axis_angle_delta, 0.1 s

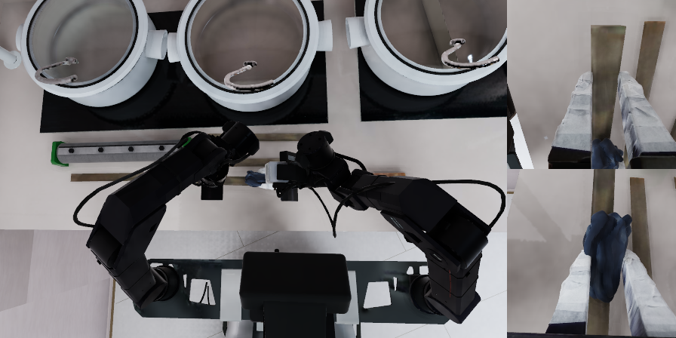R 248 68 65, -1 87 -49, 100 3 3, 27. L 244 184 74, -1 23 -97, 100 1 0, 21. Camera 149 -2 851, 15 11 -98, 2 -99 -11

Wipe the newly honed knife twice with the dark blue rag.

right position: -0.1 -5.5 -2.4; rotation: -0.78 0.59 -0.21 2.7; gripper: 0.0
left position: 0.0 0.0 0.0; rotation: -0.98 0.10 0.15 0.1; gripper: 0.0
